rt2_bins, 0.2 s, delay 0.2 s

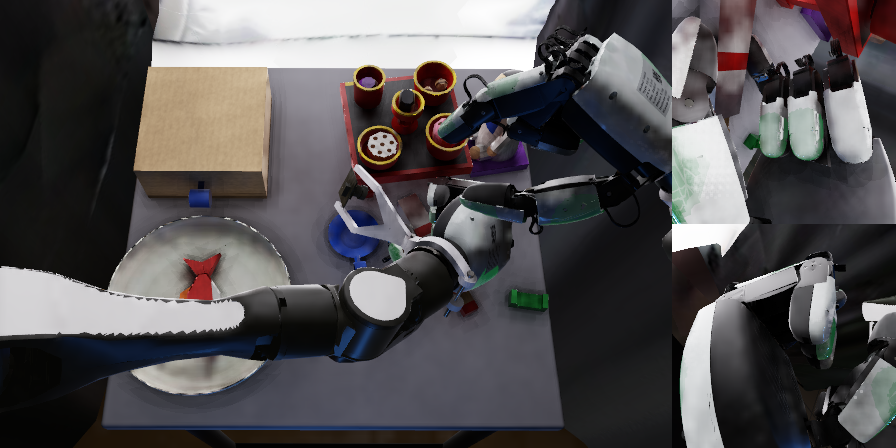R 394 -101 272, -41 91 -4, -70 -34 -62, 35, tips 37 100 74, 38 40 81, 11 74 12, 24 73 -4, 37 72 -19. L 458 -102 12, 13 7 -99, 43 -90 0, 23, tips 50 -98 59, 49 -50 63, 29 -76 1, 46 -71 -7, 57 -73 -27. Camera 149 0 702, 41 0 -91, 0 -100 0

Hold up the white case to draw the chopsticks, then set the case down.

0 128 128 128 128 128 128 169 128 128 128 128 128 128 128 128 128 128 128 128 128 128 128 128 129 135 127 130 128 241 128 128 128 128 128 128 128 128 128 128 128 128 128 128 128
